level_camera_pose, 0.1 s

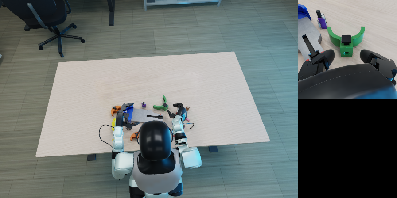R 130 1035 484, -64 49 59, 68 1 73, 47, tips -13 54 127, -14 110 126, -47 42 55. L -95 881 384, 94 5 34, -29 -40 87, 94, tips 19 25 124, 20 135 130, 46 40 54. Camera 1105, -2 88 47, 100 2 0
R532759371436549559568501573047t500500500i500500500m500500500 L476720346594505534471460587094t500500500i500500500m500500500

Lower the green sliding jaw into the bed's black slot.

R530760373437551559568500573044
